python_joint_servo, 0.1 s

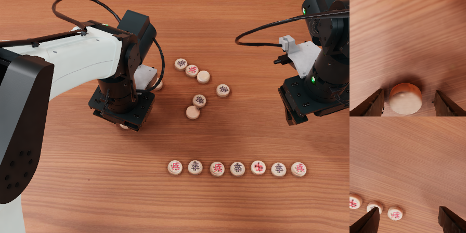R joints 9 101 71 -60 0 -12, 308 -203 84, -1 0 -100, 33 -94 0, 57. L joints -23 115 71 -46 0 0, 325 118 13, 1 0 -100, -38 -93 0, 43. Camera -7 20 707, 44 1 -90, 1 -100 0
right.servo_j([0.156, 1.762, 1.239, -1.053, -0.005, -0.202])
right.gripper.move(0.057)
left.servo_j([-0.395, 1.999, 1.233, -0.803, 0.004, 0.008])
left.gripper.move(0.043)

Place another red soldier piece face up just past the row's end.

right.gripper.move(0.058)
left.servo_j([-0.397, 1.999, 1.233, -0.800, -0.007, 0.006])
left.gripper.move(0.015)
